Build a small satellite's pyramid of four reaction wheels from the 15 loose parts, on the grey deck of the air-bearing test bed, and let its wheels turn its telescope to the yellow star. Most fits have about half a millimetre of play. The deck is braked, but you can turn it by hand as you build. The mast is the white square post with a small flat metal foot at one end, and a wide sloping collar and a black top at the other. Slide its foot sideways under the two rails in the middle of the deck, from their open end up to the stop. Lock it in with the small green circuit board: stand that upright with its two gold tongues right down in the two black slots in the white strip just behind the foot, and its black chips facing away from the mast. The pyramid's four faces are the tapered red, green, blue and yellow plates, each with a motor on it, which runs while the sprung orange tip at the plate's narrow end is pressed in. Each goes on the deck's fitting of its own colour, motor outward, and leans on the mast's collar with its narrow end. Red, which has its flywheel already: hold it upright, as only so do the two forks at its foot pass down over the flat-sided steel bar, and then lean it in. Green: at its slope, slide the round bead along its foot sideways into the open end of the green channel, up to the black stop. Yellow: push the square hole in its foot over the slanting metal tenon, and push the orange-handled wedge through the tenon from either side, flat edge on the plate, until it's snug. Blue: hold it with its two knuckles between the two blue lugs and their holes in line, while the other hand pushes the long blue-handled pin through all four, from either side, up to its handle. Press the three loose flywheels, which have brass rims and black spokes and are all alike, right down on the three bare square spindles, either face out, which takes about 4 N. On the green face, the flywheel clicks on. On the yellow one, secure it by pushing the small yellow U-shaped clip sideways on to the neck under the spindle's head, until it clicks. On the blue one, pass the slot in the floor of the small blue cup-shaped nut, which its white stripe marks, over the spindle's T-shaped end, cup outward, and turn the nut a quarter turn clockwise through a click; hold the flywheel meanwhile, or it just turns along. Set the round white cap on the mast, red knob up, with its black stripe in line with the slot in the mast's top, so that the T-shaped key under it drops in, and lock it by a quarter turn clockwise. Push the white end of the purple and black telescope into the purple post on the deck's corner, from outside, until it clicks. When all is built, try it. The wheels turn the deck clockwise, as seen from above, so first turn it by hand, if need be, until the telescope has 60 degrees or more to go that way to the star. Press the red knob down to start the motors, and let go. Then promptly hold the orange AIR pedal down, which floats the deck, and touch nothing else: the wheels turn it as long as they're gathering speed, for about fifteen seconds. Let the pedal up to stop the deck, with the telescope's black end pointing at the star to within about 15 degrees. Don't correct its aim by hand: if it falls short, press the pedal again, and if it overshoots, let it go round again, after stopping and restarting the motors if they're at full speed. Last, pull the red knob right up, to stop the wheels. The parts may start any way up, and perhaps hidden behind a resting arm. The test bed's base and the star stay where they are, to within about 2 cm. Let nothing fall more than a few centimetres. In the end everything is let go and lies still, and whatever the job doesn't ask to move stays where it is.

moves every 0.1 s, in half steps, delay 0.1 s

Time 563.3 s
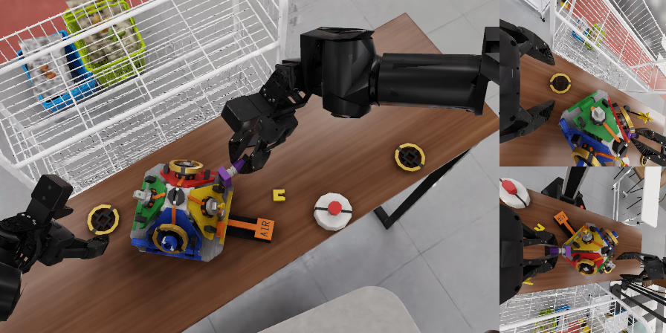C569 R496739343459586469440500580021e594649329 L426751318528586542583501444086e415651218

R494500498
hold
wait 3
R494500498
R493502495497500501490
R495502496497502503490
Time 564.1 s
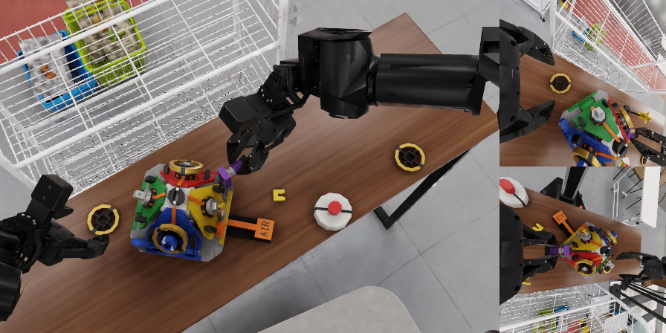C569 R495739342459585469440500580021e594649329 L426751318528586542583501444086e415651218

R495502496
hold
hold
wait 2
R498500499
R495500496
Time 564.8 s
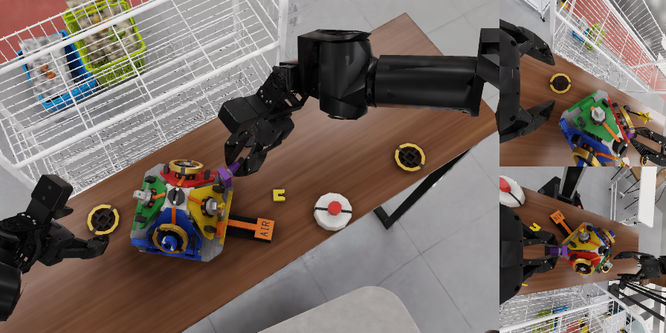C569 R494739341457584468441501581021e594650329 L426751318528586542583501444086e415651218

R492500494
R490500494
R490500494
R489500491
R490500492
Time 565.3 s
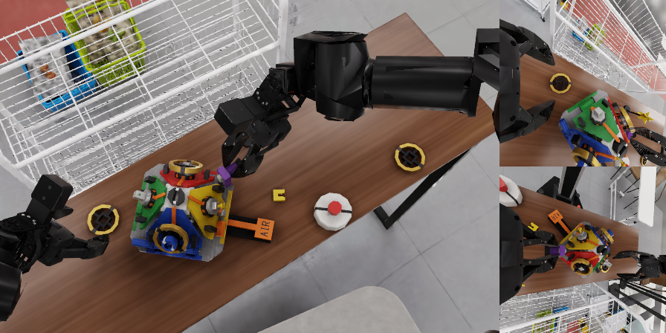C569 R492739340457585468441501581021e593650329 L426751318528586542583501444086e415651218

R494500493
R494500493
R494500493
R494500493
R494500493
R494500493
R494500493
R494500493
R494500493
R494500493
R494500493
R494500493
R497500497 L508518507500498500500
R498500499 L514534514
R498500499500500500514 L515538515
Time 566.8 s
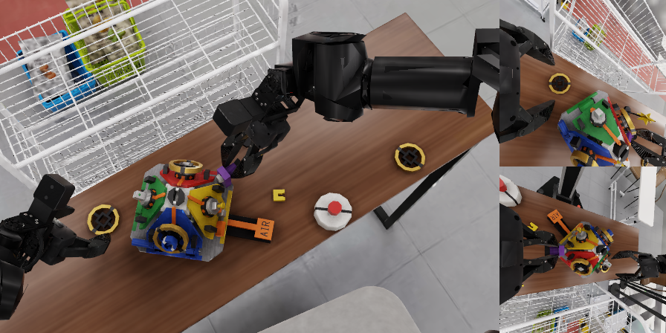C569 R492739340457585468441501581021e592650329 L427754320528586542583501444086e416652220

R499500497500500500512 L507532514497498501500
R504490502500500500510 L504524512
R511480509 L503518510
R525462519 L498510504500498500462
R535452525501504498500 L499502502500500500462
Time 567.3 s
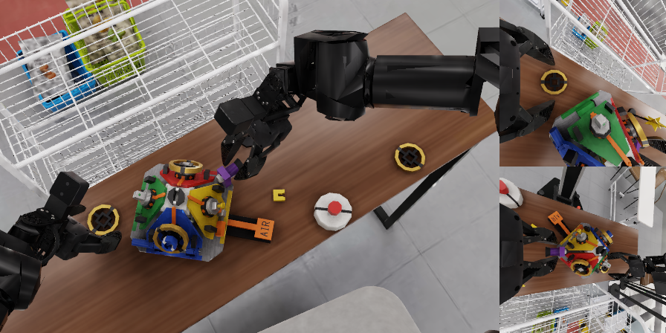C569 R494738340458585468441502581031e594648329 L429760322527587541583500445084e418656224

R552462526500512494540 L498480504502500501467
R565476520497516490540 L499462502502500501483
R572486519496518488540 L498450504503500499485
R543490511499510493528 L500466506503500499485
R539496510499512491516 L500456504500500500485
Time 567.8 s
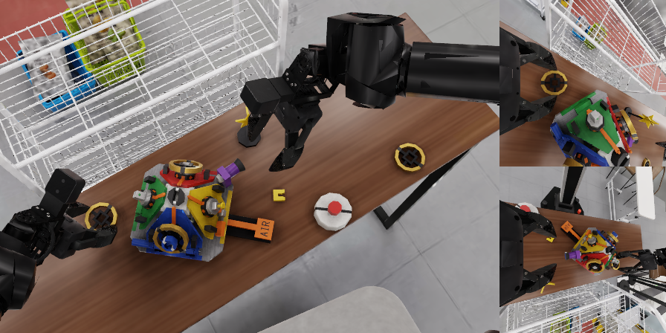C569 R508732345461587471451507587073e604643327 L429755322527587542583500445064e417653223

R556500510499518487508 L502436501
R565500516499522487500 L499420508
R559500514498522488500 L500422506
R557504513499522487500 L501422503
R554504511499522487500 L500424504e492476484
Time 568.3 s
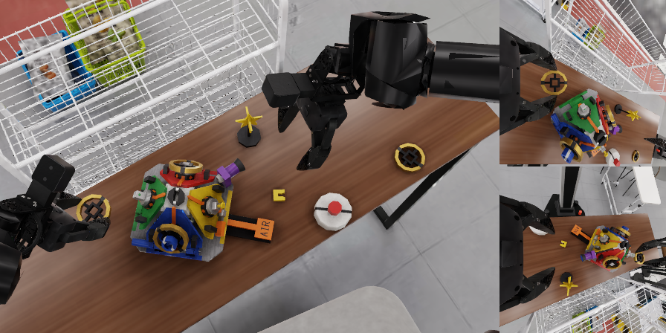C569 R522733347467591475467514593085e611641325 L429740322527587541584500445064e415646221

R558504511500526485500 L501426507e493480484
R568506513501530483500 L502430505
R543500511500520489500 L502452505
R543502511500522489500 L500478504
R557506513502530486500 L501496498
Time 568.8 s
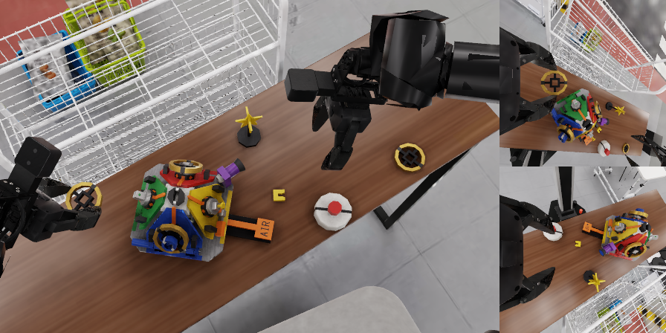C569 R536735349474595481490518598085e616640323 L429726323527587541583500445064e414641218

R543504511501520492500
R542504509501520492500
R558508511502530486500
R542506509502520490500
R541506510501520492500
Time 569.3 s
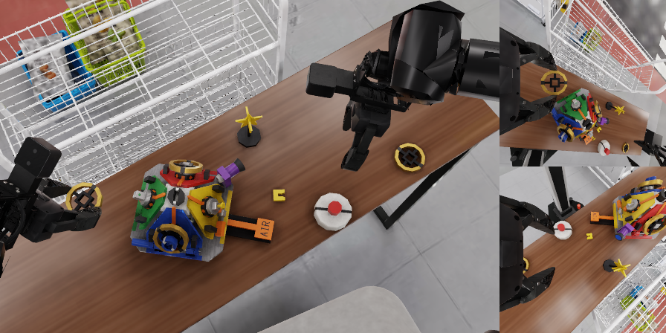C569 R549738351482597486514516598085e619640321 L429726323527587541583500445064e414641218

R560510512503530488500
R549506513504524491500
R546506510503522493500
R558510511505528489500
R553510513502524490500
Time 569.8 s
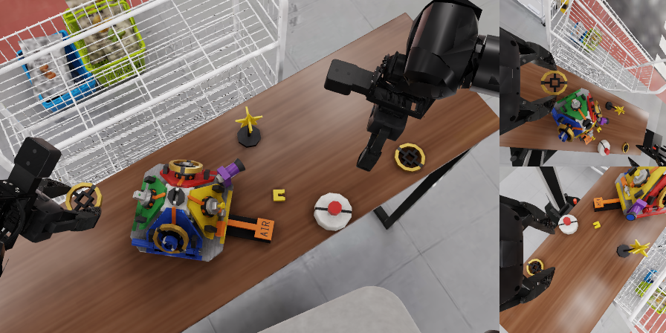C569 R561740352488599492535512593085e622641319 L429726322527587541583500445064e414641218

R549510512503522493500
R561514514506528492500e523490486
R563514511504524491500e521490487
R559512515505520493500
R551512512506520496500
